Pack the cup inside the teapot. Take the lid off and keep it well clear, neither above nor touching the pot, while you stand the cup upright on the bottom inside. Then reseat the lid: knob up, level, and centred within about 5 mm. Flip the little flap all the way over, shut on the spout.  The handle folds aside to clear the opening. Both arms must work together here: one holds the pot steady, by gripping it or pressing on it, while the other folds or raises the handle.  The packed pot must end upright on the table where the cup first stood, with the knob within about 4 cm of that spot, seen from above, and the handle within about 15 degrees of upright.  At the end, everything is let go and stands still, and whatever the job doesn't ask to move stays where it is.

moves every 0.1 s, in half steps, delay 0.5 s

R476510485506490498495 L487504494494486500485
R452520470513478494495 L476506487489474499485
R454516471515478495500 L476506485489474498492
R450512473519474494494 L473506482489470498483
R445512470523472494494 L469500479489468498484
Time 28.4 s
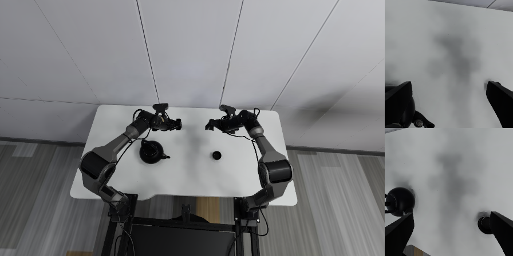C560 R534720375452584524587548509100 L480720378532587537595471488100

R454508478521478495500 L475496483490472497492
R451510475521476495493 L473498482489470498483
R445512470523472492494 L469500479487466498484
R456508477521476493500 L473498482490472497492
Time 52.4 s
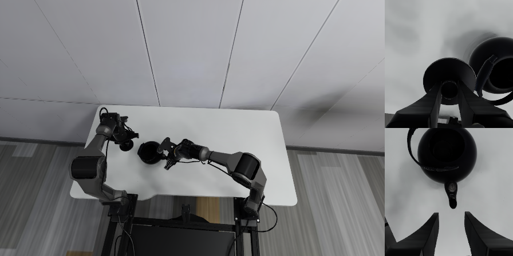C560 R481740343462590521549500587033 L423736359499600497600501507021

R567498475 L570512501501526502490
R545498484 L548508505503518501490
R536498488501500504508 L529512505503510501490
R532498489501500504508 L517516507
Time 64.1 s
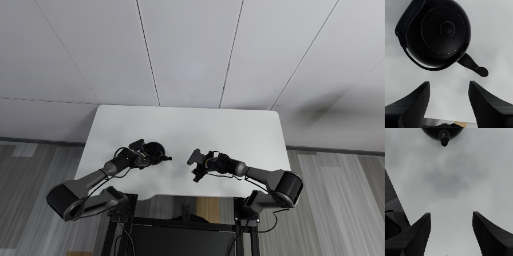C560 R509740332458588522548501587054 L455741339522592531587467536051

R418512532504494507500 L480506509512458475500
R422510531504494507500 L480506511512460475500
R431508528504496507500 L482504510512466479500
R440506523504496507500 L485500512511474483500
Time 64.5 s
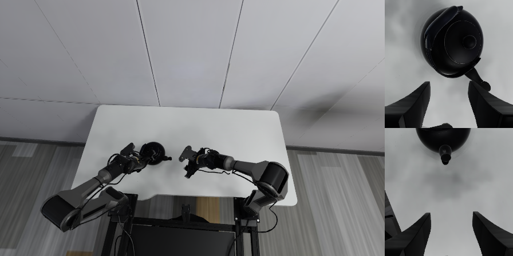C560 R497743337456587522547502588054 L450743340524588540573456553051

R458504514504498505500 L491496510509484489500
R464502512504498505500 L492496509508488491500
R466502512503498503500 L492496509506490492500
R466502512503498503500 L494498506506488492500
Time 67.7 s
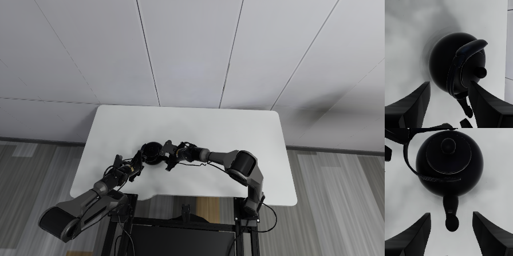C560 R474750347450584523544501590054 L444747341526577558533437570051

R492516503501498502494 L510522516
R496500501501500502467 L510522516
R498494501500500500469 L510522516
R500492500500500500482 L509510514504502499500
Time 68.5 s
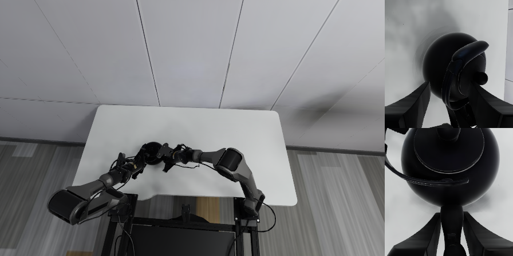C560 R469761349450583523544501590028 L446751346526577559532436570051

R500490500 L510476511511502494500
R501490502 L511466513513502494500
R501492502 L511460513513502494500
R501492502 L513452519509502495500
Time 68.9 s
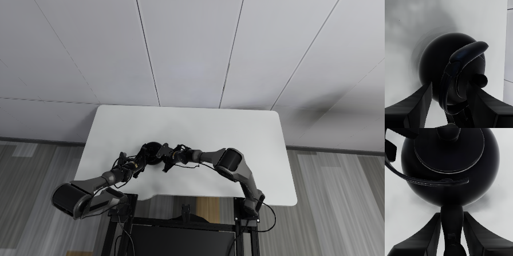C560 R469761349450584523544501590028 L446751348526575560531434569042

R501492502 L515444525506500498500
R500494500 L518442534494500502500
R498494501 L521442542487500506500
R496494499 L523446547479500512500
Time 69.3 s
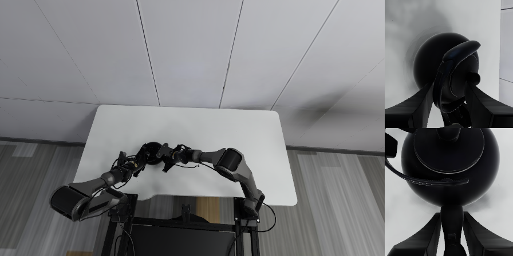C560 R469761349450584523544502590028 L447748348528573562531432566041

R494496496 L524452551473500514500
R494496496 L526464550471502514495
R494496496 L525474548469502515495
R494496496 L525486548472502512500
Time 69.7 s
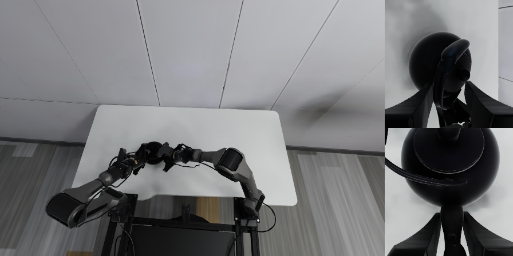C560 R470761350451584523545502589028 L448742351526578557533437570041

R494496496 L528494550476500510500
R495496498 L522498539487500506500
R495496498 L516500528
R496496499 L502500499
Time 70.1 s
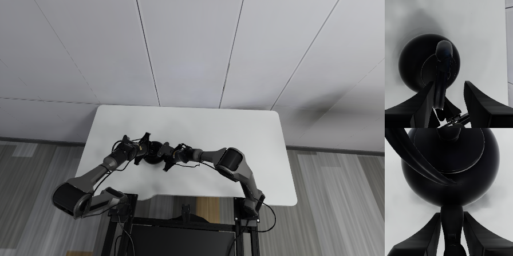C560 R470761350451584523545502589028 L451736358519589543538454580037

R499496503 L492500477
R501498502501500502532 L499484490501500497514
R504496505501502502532 L508468510501500497514
R509494508498506501523 L487454511500492500508
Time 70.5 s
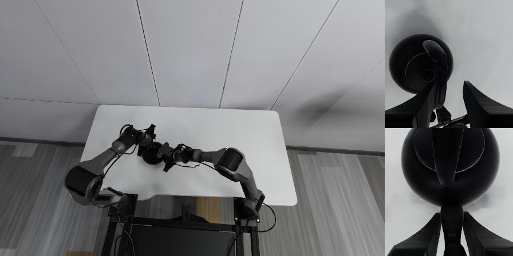C560 R470761349451584522544502590028 L454735364514594532540465585037

R518502504494508496505 L460448501500486500500
R522512503492508494500 L463462498500488500500
R516500505488510489500 L448478503500482500500
R511486507487512486500 L435492508498476501500
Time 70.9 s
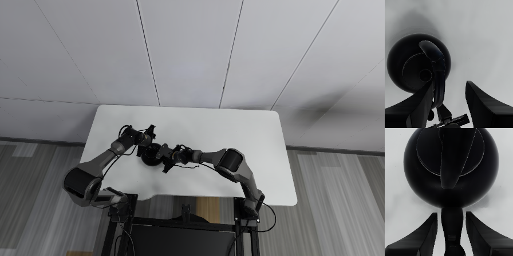C560 R468758348448582524541500591055 L454733363515593533540464584050

R510484509486514484500 L433496508500474500500
R506480513486514484500 L429496508500472500505
R503482516485514482500 L422498508498470501505
R505490515485514482500 L430500505498474501500
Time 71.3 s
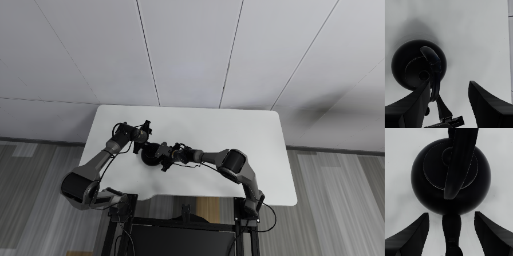C560 R467753349446581525541499591059 L448726364512593534533464587051

R501498516486514484496 L428500506498474501500
R496510520485514482500 L424498507498472501500
R498520520487514481500 L430498507498474501500
R496524520488512483494 L433496508500474500505
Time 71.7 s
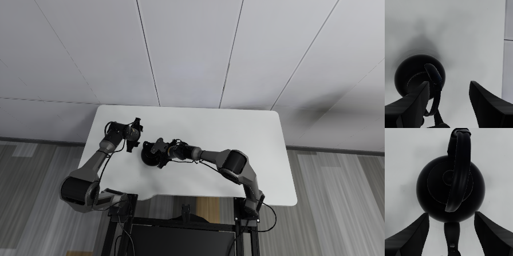C560 R463744351449583525543499590059 L436725366507593537519463591056

R496528520488512483494 L439498508498476501505
R496530520488512483500 L444502509497478499500
R502532518488512485500 L452504508497482499500
R512536515488512485500 L470508504496488499500
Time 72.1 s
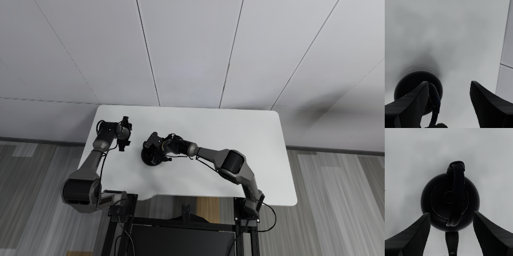C560 R458736353452584524545500589056 L423724367500593537504463593056

R512536515488512485494 L486508503496496499500
R510536516488512485494 L496508501
R510536516491510486500 L500508500
R510538516491510486500 L500508500
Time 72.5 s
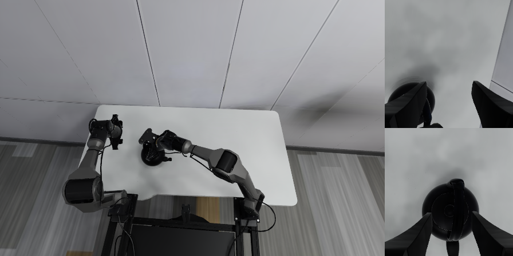C560 R453734355454585524546500589051 L413723368496593538492462592060

R512538517491510486500 L500508500
R512538517489512487500 L500506500
R512538517489512487500
R513540514489512487500
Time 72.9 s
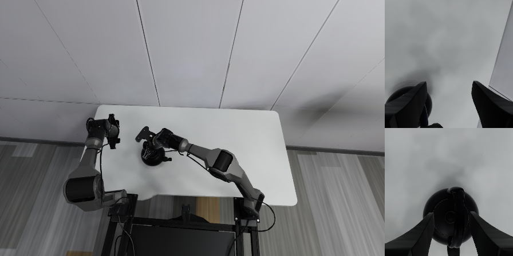C560 R450732356455586524547500588046 L412723369495593537490462592060

R519542512489510487500
R522544509491510486500
R524544509491510486500
R524544509492510488500
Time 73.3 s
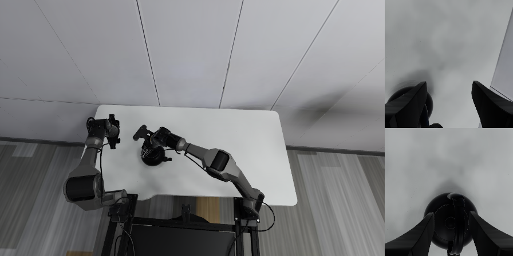C560 R448731358455586524547500588046 L412723369495593536490464593060

R525544511490510489500
R522538509492508490500
R517528507495506491500
R513516506496504495500
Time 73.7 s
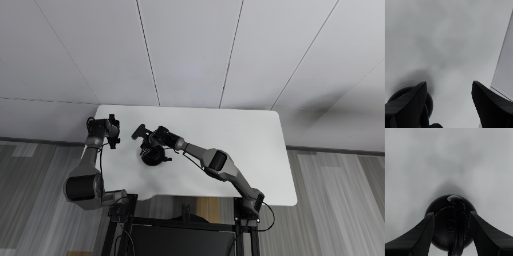C560 R447731358456587524547500588046 L412723369495593536490464593060

R506506504
R501500504
hold
hold
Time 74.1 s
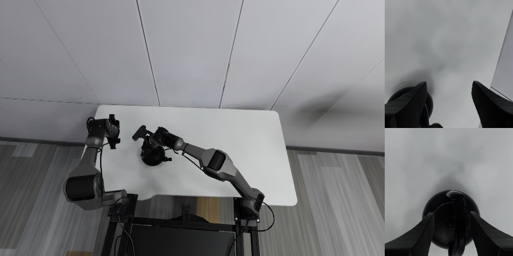C560 R449736358461589522550501587046 L412723369495593536490464593060

hold
hold
R501496497501500502485
R505496496501500502485
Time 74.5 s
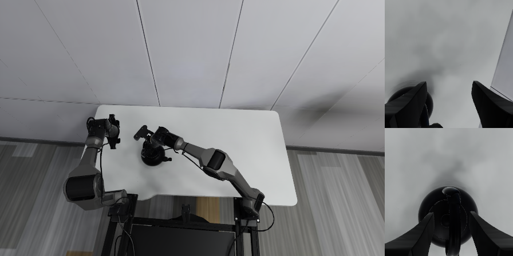C560 R450737358462590521551501586046 L412723369495593536490464593060

R505494496501500502462
R500486500501500504468
R496480501504500505484
R494478502504500505489
R496464501501500504489
R497448503503500503489
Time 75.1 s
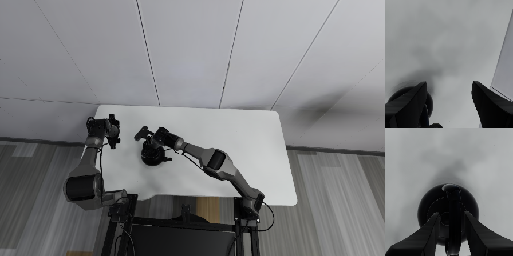C560 R451738358464591521551501586016 L412723369495593536490464593060

R505436502
R514424504504500507490
R536426507506500511490
R558428508507500514490
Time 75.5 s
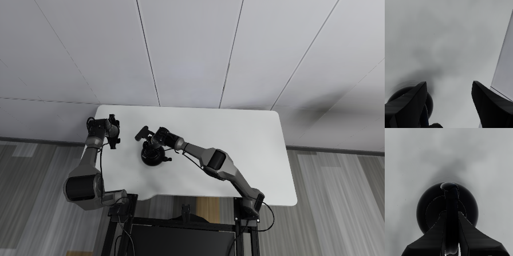C560 R452738358464591521551501586012 L412723369495593536490464593060

R557428512510500516490
R556430517511500520490
R556432517512498521490
R545432514512498521490
